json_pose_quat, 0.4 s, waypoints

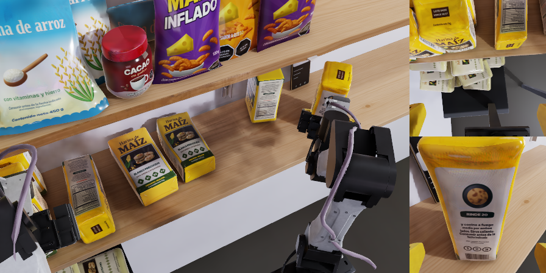R 312 -488 120, 70 -65 -29, -68 -73 0, 94. L 193 262 308, 46 1 -89, -5 -100 -4, 94. Camera -175 119 915, 56 -27 -78, -43 -90 0
{"right": {"position": [0.312, -0.488, 0.120], "rotation": [0.219, 0.748, -0.296, 0.553], "gripper": 0.094}, "left": {"position": [0.193, 0.262, 0.308], "rotation": [0.012, -0.971, 0.027, -0.236], "gripper": 0.094}}

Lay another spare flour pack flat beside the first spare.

{"right": {"position": [0.314, -0.490, 0.123], "rotation": [0.219, 0.745, -0.295, 0.557]}, "left": {"position": [0.189, 0.272, 0.327], "rotation": [-0.008, -0.971, -0.005, -0.240]}}
